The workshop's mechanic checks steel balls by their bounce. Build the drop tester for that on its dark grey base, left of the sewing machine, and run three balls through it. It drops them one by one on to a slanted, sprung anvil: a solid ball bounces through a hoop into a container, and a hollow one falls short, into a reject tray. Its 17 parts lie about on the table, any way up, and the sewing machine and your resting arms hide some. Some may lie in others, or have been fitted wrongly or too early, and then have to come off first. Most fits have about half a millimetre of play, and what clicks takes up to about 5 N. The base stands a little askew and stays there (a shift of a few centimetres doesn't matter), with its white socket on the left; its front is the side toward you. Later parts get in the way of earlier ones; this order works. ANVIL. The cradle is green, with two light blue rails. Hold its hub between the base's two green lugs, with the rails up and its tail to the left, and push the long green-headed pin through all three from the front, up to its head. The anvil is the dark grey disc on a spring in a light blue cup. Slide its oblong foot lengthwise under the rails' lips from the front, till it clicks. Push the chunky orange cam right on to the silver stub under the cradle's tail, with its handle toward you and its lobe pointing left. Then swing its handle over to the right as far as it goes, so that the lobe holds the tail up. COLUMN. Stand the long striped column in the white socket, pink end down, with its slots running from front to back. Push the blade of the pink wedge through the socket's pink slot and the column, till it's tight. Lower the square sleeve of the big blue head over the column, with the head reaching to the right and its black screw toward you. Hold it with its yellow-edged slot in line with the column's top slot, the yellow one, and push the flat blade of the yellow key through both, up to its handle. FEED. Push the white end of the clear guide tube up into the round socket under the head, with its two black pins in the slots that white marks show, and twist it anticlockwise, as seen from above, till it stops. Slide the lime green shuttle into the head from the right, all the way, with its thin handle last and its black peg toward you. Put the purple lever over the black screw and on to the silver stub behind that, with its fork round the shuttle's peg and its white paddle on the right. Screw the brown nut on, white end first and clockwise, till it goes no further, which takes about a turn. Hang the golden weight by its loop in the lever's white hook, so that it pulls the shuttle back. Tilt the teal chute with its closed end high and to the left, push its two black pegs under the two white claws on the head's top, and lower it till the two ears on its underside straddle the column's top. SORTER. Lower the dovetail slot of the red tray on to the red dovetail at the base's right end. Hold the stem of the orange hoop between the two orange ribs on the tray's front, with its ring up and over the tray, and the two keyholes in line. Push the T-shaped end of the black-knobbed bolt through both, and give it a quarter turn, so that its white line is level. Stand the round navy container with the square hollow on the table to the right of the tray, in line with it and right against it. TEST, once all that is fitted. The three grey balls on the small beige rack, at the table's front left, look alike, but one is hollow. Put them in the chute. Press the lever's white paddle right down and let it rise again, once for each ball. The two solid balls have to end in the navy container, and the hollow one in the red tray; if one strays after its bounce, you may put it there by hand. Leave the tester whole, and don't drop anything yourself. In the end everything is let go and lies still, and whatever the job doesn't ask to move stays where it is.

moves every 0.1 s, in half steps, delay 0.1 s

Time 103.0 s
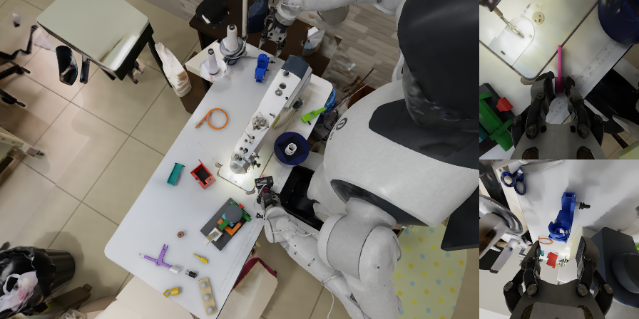C576 R530715426469593482593525472072e619630413 L527748280489576564598497520018e589669191

L481454447508494503490
L473470405509490505490
L465476380511486506490
L461484360510482504490e504416447
L460486357512480504490e497422454
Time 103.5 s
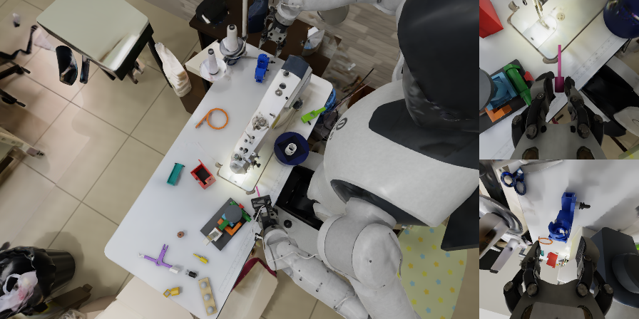C576 R530715426469593482593525472072e619630413 L521739264482570569596498527018e593658183

L454486359514472503490
L450484360518464501490
L438498376509458501490e505482496
L426514392497454499490e501502502
L425526420490460497490
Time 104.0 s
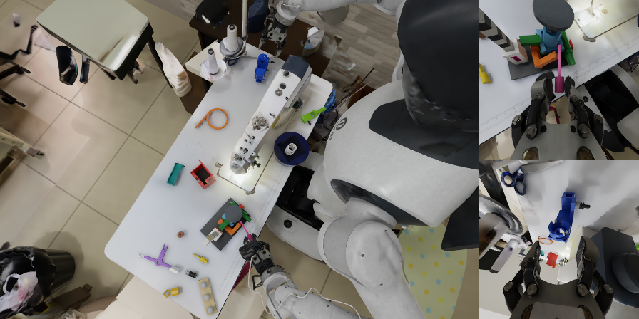C576 R530715426469593482593525472072e619630413 L507736229459561568583495555018e594646178

L423534436489462500490
L439528462494474500490
L460520480498486501490
L478510494501494502490
L487500501
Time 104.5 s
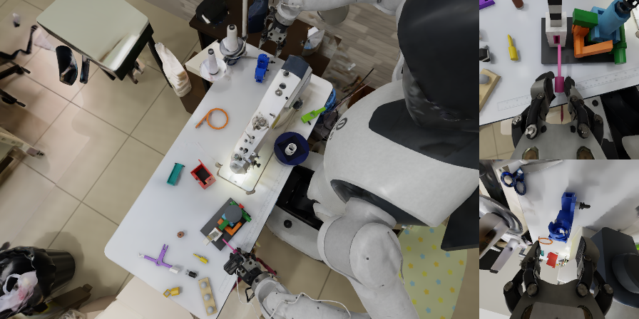C576 R530715426469593482593525472072e619630413 L495743216446566552568498573018e592653180

L493496505
L495496504
L494496502
L495496504
L495496504
L496498501
hold
